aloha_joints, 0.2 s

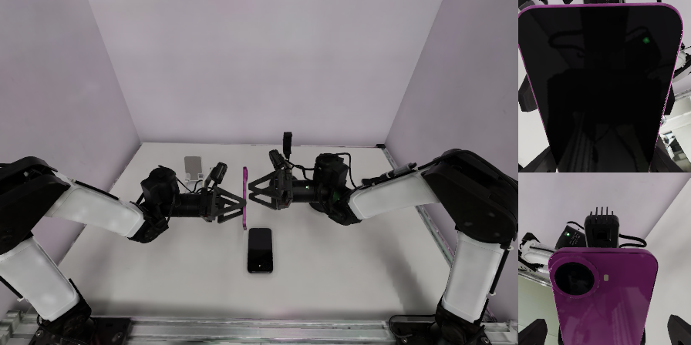R joints 44 107 54 53 -48 60, 259 22 220, -3 100 -1, 48 1 -87, 93. L joints -39 94 33 60 50 -61, 224 52 205, 1 -100 -2, -48 -2 88, 71. Camera -175 8 661, 75 0 -66, 1 -100 1
[-0.675, 1.644, 0.581, 1.048, 0.876, -1.067, 0.75, 0.764, 1.870, 0.934, 0.919, -0.831, 1.046, 0.99]

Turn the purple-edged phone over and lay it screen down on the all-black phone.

[-0.675, 1.644, 0.581, 1.048, 0.876, -1.066, 0.62, 0.785, 1.881, 0.964, 0.900, -0.805, 1.061, 0.99]
